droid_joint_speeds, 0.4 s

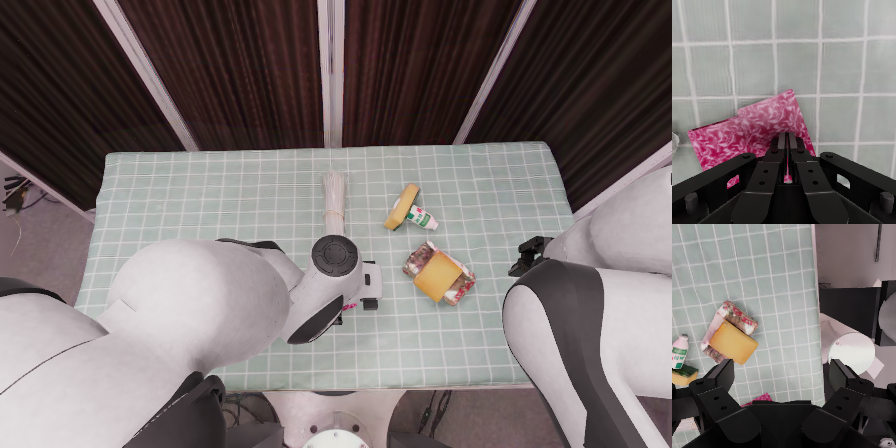R joints -1 -40 -1 -154 1 113 46, 329 -253 311, -3 2 -100, -100 4 3, 85. L joints -19 18 -10 -148 13 166 0, 374 26 24, 1 0 -100, -100 -8 -1, 1. Camera 186 12 886, 40 3 -92, 7 -100 0

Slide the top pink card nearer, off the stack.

[0.00, 0.00, 0.00, 0.00, 0.00, 0.00, 0.00, 0.00, -0.07, -0.05, 0.00, -0.09, 0.01, 0.04, -0.08, 1.00]
